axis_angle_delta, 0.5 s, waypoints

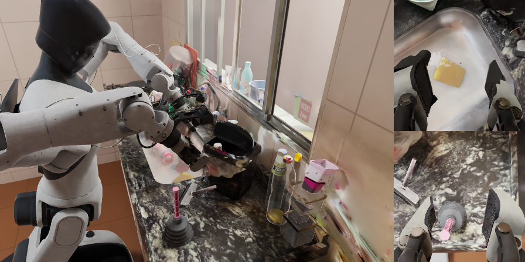R 369 -401 457, 67 0 -75, 0 -100 0, 51. L 496 20 320, 46 -39 -80, -50 -86 13, 52. Camera 146 -1028 932, 28 82 -50, 95 -32 0

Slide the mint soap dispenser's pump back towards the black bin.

right position: 0.0 0.0 0.0; rotation: 0.06 -0.51 -0.86 0.1; gripper: 5.2
left position: 14.0 -1.7 6.1; rotation: 0.35 -0.72 -0.60 11.4; gripper: 5.4
